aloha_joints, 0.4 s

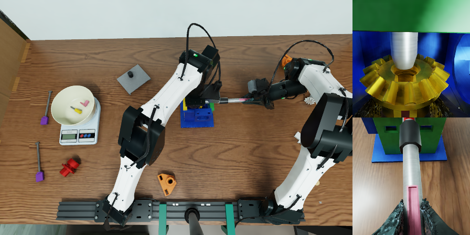R joints -11 128 95 -73 -52 -113, 391 -199 93, 0 81 -59, 100 3 4, 16. L joints -34 134 123 -78 1 56, 385 -5 98, 1 -2 -100, -100 -2 -1, 34. Camera 68 33 799, 34 4 -94, 0 -100 -4
[-0.592, 2.332, 2.147, -1.357, 0.013, 0.974, 0.37, -0.195, 2.242, 1.661, -1.274, -0.905, -1.975, 0.17]

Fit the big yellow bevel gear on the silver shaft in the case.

[-0.591, 2.331, 2.145, -1.356, 0.013, 0.975, 0.00, -0.176, 2.207, 1.610, -1.224, -0.911, -1.927, 0.00]
